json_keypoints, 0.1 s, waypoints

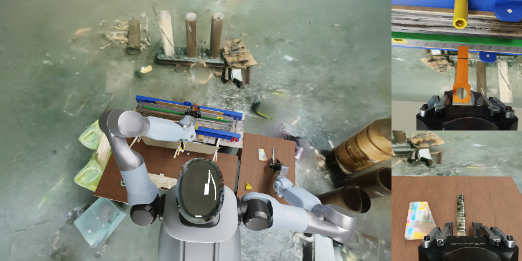R 404 -504 437, 77 -13 -62, -17 -99 0, 33. L 589 39 781, 85 -14 -51, 15 99 -3, 32. Camera -101 0 1794, 46 3 -88, 4 -100 -2
{"right": {"points": [311.2, -488.1, 511.6, 408.5, -478.1, 437.2, 399.7, -530.1, 437.4]}, "left": {"points": [487.5, 55.9, 841.9, 593.2, 64.4, 779.9, 585.5, 13.4, 781.4]}}

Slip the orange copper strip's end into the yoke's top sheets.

{"right": {"points": [310.4, -487.8, 511.4, 407.9, -477.3, 437.3, 399.0, -530.0, 437.4]}, "left": {"points": [490.7, 44.7, 843.6, 594.3, 36.6, 782.7, 590.8, 16.9, 782.8]}}
